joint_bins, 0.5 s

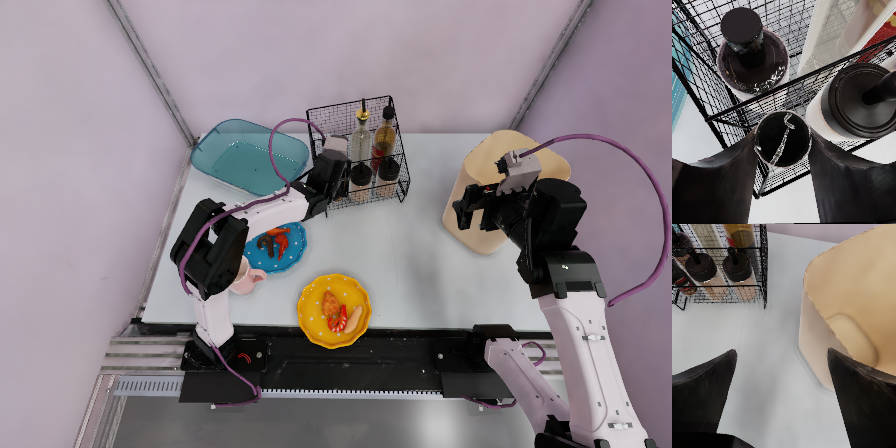R joints 1 44 53 -31 -10 -5, 271 -269 284, 91 21 -35, 22 -98 0, 85. L joints -37 111 76 1 -21 -14, 451 34 130, 84 -19 -50, -21 -98 1, 40. Camera -124 8 849, 51 3 -86, 1 -100 -3

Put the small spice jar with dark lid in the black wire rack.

128 128 128 128 128 128 254 128 127 128 128 128 128 0
